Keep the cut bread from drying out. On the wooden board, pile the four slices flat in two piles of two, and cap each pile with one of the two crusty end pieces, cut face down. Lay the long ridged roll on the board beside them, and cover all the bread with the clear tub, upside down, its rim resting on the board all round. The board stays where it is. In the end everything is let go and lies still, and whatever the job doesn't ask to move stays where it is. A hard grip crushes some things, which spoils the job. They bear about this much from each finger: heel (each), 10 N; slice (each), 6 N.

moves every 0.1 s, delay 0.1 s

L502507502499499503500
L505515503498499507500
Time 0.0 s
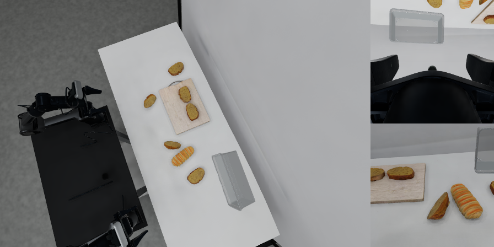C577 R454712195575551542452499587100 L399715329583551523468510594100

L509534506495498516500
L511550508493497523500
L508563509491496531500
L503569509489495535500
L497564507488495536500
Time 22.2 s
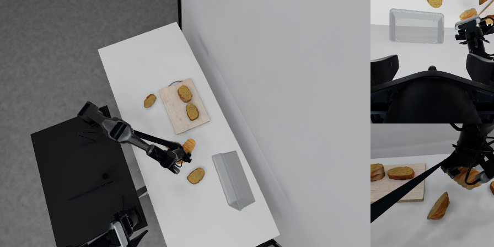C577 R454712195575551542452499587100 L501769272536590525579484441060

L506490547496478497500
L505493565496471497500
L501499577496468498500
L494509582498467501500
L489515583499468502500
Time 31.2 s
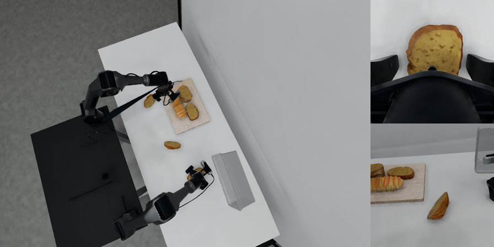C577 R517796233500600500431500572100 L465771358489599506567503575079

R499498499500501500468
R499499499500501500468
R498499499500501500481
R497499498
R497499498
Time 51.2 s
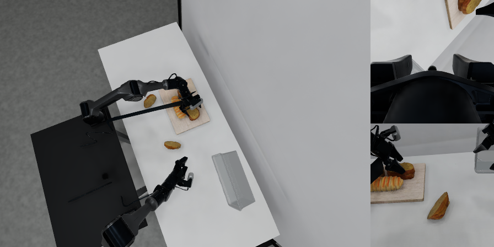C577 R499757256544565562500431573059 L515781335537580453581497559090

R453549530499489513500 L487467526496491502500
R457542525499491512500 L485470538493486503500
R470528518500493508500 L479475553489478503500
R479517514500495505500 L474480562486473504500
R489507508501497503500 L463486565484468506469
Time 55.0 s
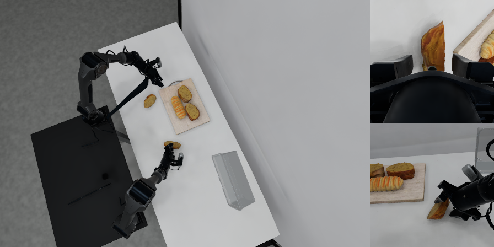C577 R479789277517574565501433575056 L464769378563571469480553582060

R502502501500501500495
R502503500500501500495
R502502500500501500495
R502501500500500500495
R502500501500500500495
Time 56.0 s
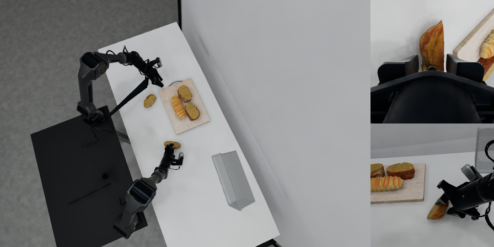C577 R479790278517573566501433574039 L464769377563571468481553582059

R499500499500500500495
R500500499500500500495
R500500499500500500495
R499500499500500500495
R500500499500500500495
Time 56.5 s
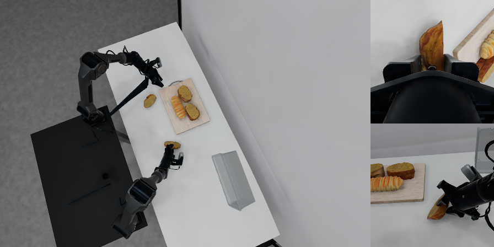C577 R479790278517573566501433574030 L464769377563571468481553582059

R500500499499500500495
R499501499499500500495
R499501499499500500495
R500501499499500500495
R500500499500500500495
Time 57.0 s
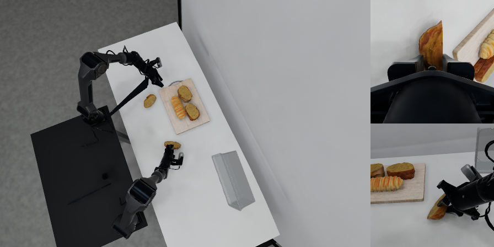C577 R479790278517573566500433574023 L464769377563571468481553582059

R500501499500500500495
R500500499500500500495
R500500499500500500495
R500500500500500500509
hold
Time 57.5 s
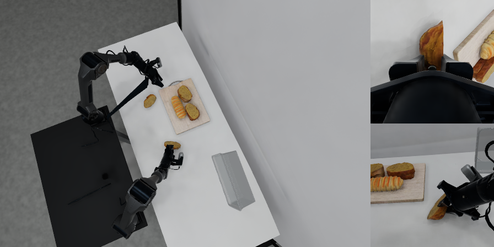C577 R479790278517573566500433574021 L464769377563571468481553582059

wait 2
R500497500
R500494500
R500485501
R500477502
R503467507500496496500
R504462511500492492500
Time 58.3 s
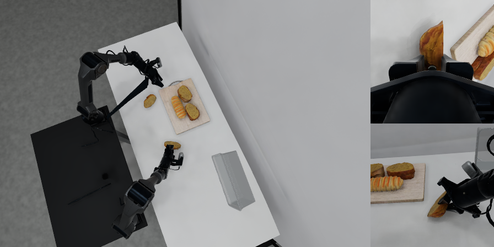C577 R480786278518574565501434575021 L464769377563571468481553582059

R507462515499489487500
R509463520500488485500
R509471519500489486500
R506478517500491488500
R504485512500494492500
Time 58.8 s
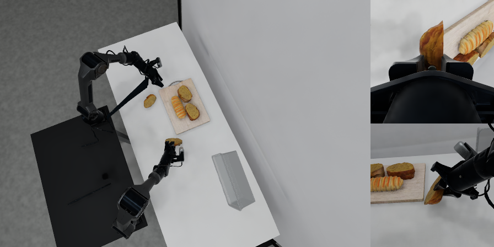C577 R482775282520572566482436575021 L464769377563571468481553582059

R502489508501496495500
R502491507502498497500
R502491506502498498500
R502491506502498498500
R502491506
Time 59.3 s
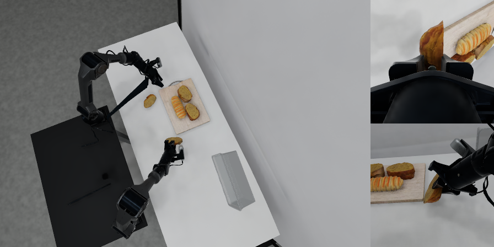C577 R483774283520572566477438575021 L464769377563571468481553582059

R502492506
R501494504
R501497502
hold
hold
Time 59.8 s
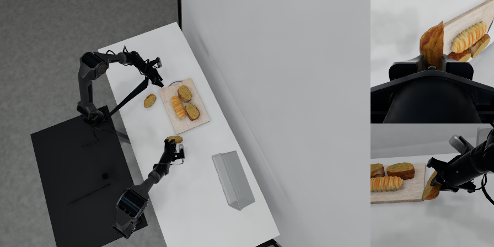C577 R483772284521571568475437574021 L464769377563571468481553582059

hold
R501497503499498497500
R503494507499496494500
R507488514497490486500
R509483520495485479500
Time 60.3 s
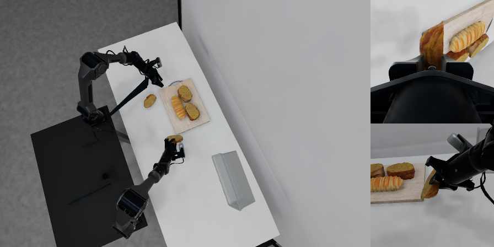C577 R484771286521570568471438573021 L464769377563571468481553582059

R513478527493479472500
R515476531491476467500
R516478532488475465500
R516485531486475464500
R515494529483476464500
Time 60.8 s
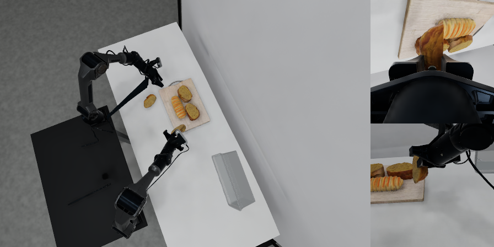C577 R491759299529565570430464562021 L464769377563571468481553582059

R516498528482477464500
R516502528480478464500
R516503529480479464500
R517507529479479464500
R517509529478480464500
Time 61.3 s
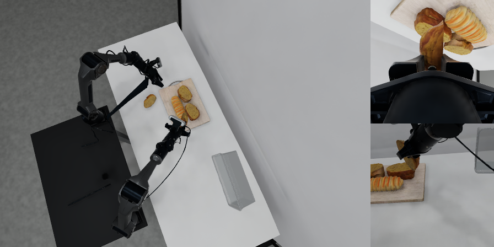C577 R498755312539563567408517536021 L464769377563571468481553582059

R518512529477481464500
R518514530477481464500
R518515531477483464500
R517516531477484464500
R516516529480487467500
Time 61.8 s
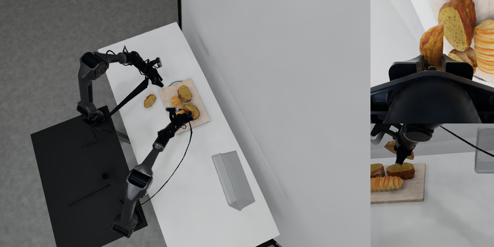C577 R506758327552558563425567500021 L464769377563571468481553582059

R514517527482489469500
R511520520486492476500
R508523514489495482500
R504527506493498490500
R502530502496500495500
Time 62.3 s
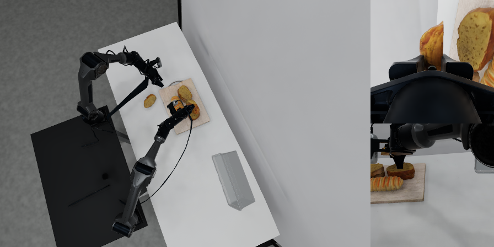C577 R511764337562549561455586476021 L464769377563571468481553582059

R501527499
R500524499
R500517499
R499512500
R499509500
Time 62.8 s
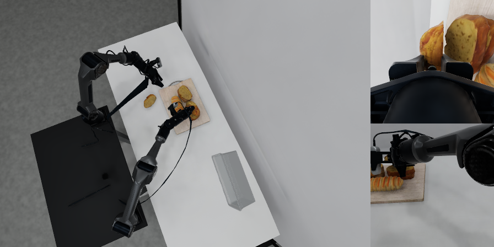C577 R512772337564549560458587474021 L464769377563571468481553582059

R499507500
R499506500
R498506500
R498506500
R498506499
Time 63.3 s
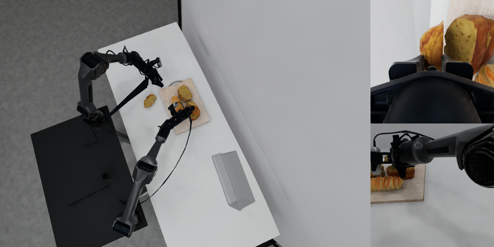C577 R512772337564548560458587474021 L464769377563571468481553582059

R499506499
R499504499
R499503499
R500502499
hold
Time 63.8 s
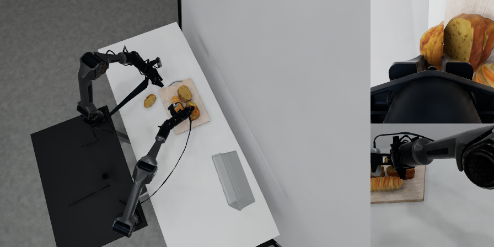C577 R511773337564549560458587474021 L464769377563571468481553582059

hold
hold
hold
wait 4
R500500500500500500535
R500500500500500500535
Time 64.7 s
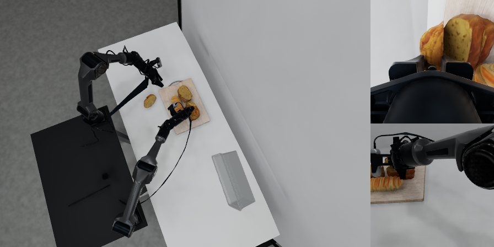C577 R511773337564549560458587474028 L464769377563571468481553582059

R500500500500500500522
hold
hold
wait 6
R499500499
R498500498
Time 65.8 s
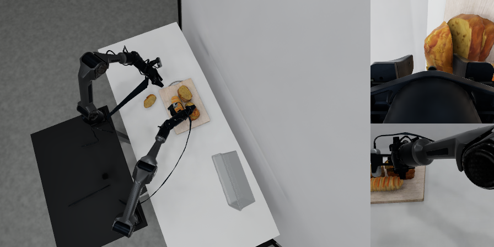C577 R511774337564549560458587474056 L464769377563571468481553582059

R494499495
R491495494500501499500
R485492494
R481491492
R479485491
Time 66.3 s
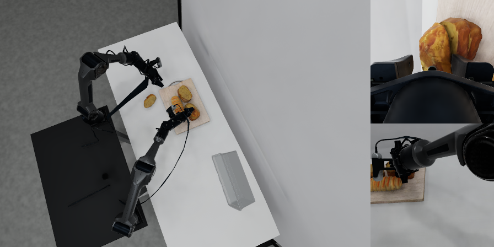C577 R508776333564551558457586472056 L464769377563571468481553582059

R480479490
R483466488
R485456486502501500500
R496455476501504502500
R505458468500507503500
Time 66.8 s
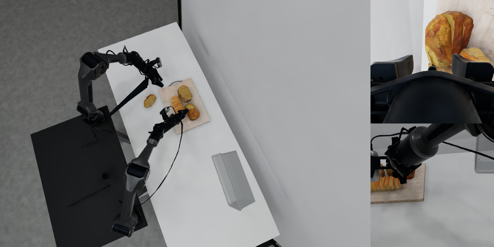C577 R500767328563551559457586471056 L464769377563571468481553582059

R517474451498511506500
R528488438496515509500
R533498433496517509500
R531502436496517509500
R521501452498513507500
